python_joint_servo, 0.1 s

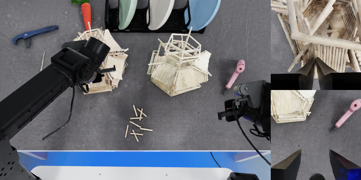R joints -3 52 46 -49 -9 -13, 247 -296 170, 56 12 -82, 21 -98 0, 43. L joints -31 100 79 -52 -16 -40, 355 149 120, 38 9 -92, 21 -98 -1, 3. Camera -3 10 848, 39 -2 -92, 0 -100 2
right.servo_j([-0.056, 0.916, 0.811, -0.855, -0.160, -0.234])
right.gripper.move(0.043)
left.servo_j([-0.536, 1.745, 1.379, -0.901, -0.278, -0.699])
left.gripper.move(0.003)

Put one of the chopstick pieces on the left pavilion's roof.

right.gripper.move(0.044)
left.servo_j([-0.532, 1.744, 1.379, -0.909, -0.272, -0.696])
left.gripper.move(0.018)
